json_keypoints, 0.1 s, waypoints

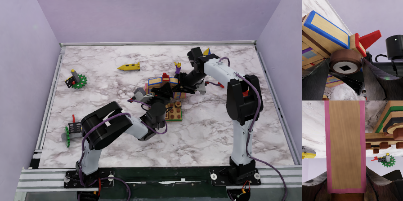R 400 -58 75, -1 50 -86, -100 0 1, 31. L 366 -13 135, 100 1 0, 0 -49 87, 51. Camera -166 52 944, 50 -1 -87, -1 -100 0
{"right": {"points": [401.1, -118.7, 178.6, 426.1, -58.2, 74.8, 374.8, -58.1, 75.2]}, "left": {"points": [245.6, -13.7, 135.0, 365.7, -30.3, 165.9, 365.5, 4.6, 104.2]}}

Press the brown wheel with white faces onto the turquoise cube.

{"right": {"points": [384.3, -116.0, 174.8, 380.4, -55.8, 70.6, 360.5, -56.7, 72.8]}, "left": {"points": [266.7, -1.3, 141.7, 386.5, 3.9, 157.1, 385.5, 18.3, 130.0]}}
